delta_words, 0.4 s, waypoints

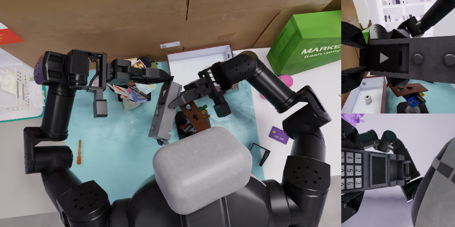R -21 738 134, -77 -36 -52, 45 -89 -5, 72. L -20 733 225, 89 45 2, -45 89 5, 35. Camera 1116, 0 99 16, 100 0 0

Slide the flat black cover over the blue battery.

R right 0 close 41 L left 4 up 1 near 11 tipaway 0 close 35
